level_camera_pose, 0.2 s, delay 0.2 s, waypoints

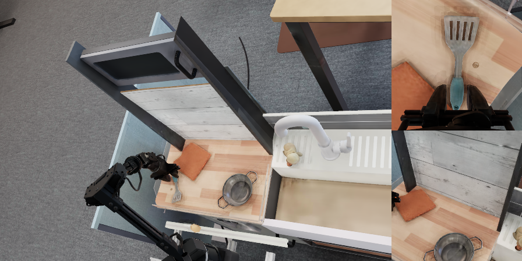R -628 889 416, -1 100 2, -98 -1 -21, 28. Camera 913, -46 75 48, 86 52 0
R343722354499600502402499479028

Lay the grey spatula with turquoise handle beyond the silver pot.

R343724353500600499402500479029
